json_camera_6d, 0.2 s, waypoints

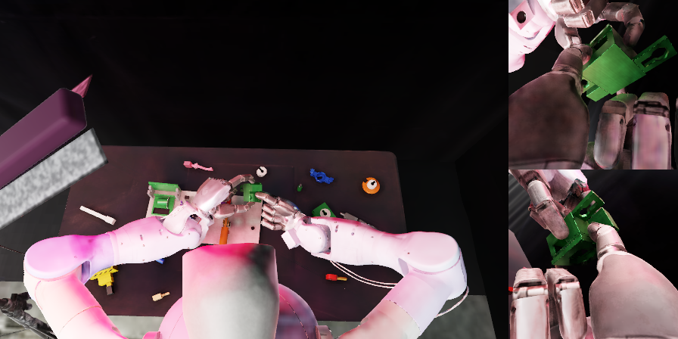R 3 81 1047, -88 -35 -32, 36 -5 -93, 47, tips -56 -61 201, -53 -119 202, -28 -74 101, -8 -76 93, 11 -84 84. L -11 69 1040, 86 1 51, -1 -100 4, 50, tips -53 66 197, -52 129 197, -28 79 96, -7 80 91, 12 87 82. Camera 1201, 0 -41 -91
{"right": {"position": [0.003, 0.081, 1.047], "rotation": [-0.308, 0.937, -0.166, 0.360, -0.047, -0.932], "gripper": 0.047, "thumb": [-0.056, -0.061, 0.201], "index": [-0.053, -0.119, 0.202], "middle": [-0.028, -0.074, 0.101], "ring": [-0.008, -0.076, 0.093], "little": [0.011, -0.084, 0.084]}, "left": {"position": [-0.011, 0.069, 1.040], "rotation": [-0.508, 0.044, 0.861, -0.014, -0.999, 0.042], "gripper": 0.050, "thumb": [-0.053, 0.066, 0.197], "index": [-0.052, 0.129, 0.197], "middle": [-0.028, 0.079, 0.096], "ring": [-0.007, 0.080, 0.091], "little": [0.012, 0.087, 0.082]}}

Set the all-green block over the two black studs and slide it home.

{"right": {"position": [0.003, 0.081, 1.047], "rotation": [-0.306, 0.937, -0.169, 0.357, -0.052, -0.933], "gripper": 0.000, "thumb": [-0.056, -0.061, 0.201], "index": [-0.053, -0.119, 0.202], "middle": [-0.028, -0.074, 0.101], "ring": [-0.008, -0.076, 0.093], "little": [0.011, -0.084, 0.084]}, "left": {"position": [-0.011, 0.069, 1.040], "rotation": [-0.510, 0.056, 0.858, -0.027, -0.998, 0.049], "gripper": 0.053, "thumb": [-0.053, 0.065, 0.197], "index": [-0.052, 0.129, 0.197], "middle": [-0.028, 0.079, 0.096], "ring": [-0.007, 0.080, 0.091], "little": [0.012, 0.087, 0.082]}}
